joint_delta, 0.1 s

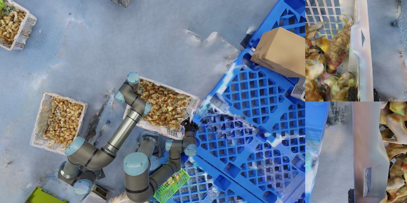R joints -18 -99 155 -157 -64 -63, 147 -610 348, 37 -30 -88, 66 75 2, 16. L joints 34 -39 55 -80 -100 -11, 451 -261 339, -39 28 -88, 66 75 -5, 16. Camera 549 -442 1749, -13 3 -99, -34 -94 1

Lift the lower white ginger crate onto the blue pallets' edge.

R483513494492501487484 L487506489504498497484
